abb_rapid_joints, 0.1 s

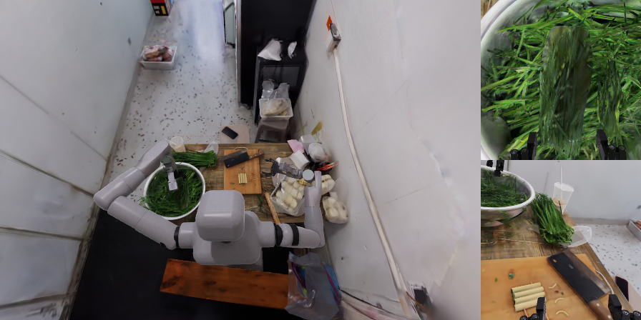R joints 0 41 8 -98 19 0 71, 420 -212 225, 38 87 -31, 91 -29 31, 70. L joints -125 57 137 -97 -14 -44 -79, 351 325 186, -18 0 -98, -29 96 5, 69. Camera -101 -38 1332, 46 -1 -89, -1 -100 1
T_ROB_R: MoveAbsJ [0.3,40.8,8.0,-98.2,18.6,0.5,71.3], vmax, fine, tool0;
T_ROB_R: g_MoveTo 70.0;
T_ROB_L: MoveAbsJ [-125.3,57.2,136.5,-97.4,-13.6,-43.9,-78.7], vmax, fine, tool0;
T_ROB_L: g_MoveTo 68.5;

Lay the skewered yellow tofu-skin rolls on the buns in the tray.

T_ROB_R: MoveAbsJ [11.5,42.0,-4.6,-92.5,15.3,-7.4,73.1], vmax, fine, tool0;
T_ROB_L: g_MoveTo 70.0;
